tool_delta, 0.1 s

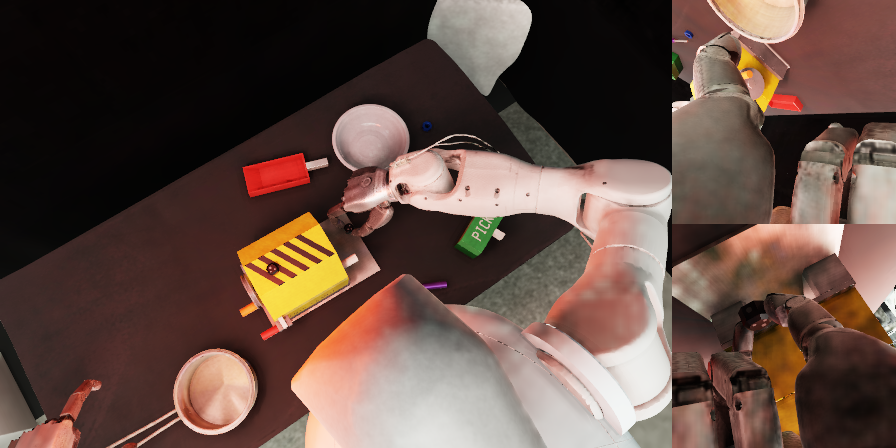R 28 978 266, -22 91 -36, 84 -1 -54, 18, tips -49 -80 195, -48 -107 196, -28 -77 96, -8 -81 89, 10 -88 81. L -365 816 -101, 27 94 21, -62 0 78, 98, tips -67 38 195, -71 155 195, -29 79 95, -10 81 92, 9 87 81. Camera 1038, 0 96 27, 100 0 0

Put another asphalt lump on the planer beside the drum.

R441464373513497497495t500500500 L500500500i500500500
